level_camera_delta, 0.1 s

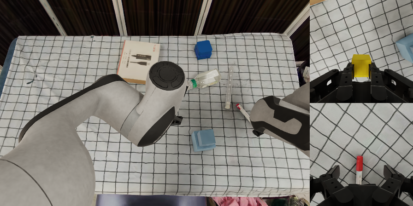R 410 765 201, 0 100 -1, -82 -1 -57, 85. L 13 668 199, -2 100 3, 92 3 -39, 24. Camera 831, -1 93 36, 100 1 0

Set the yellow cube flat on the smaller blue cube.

R498497507500505500501 L583478473497471498477
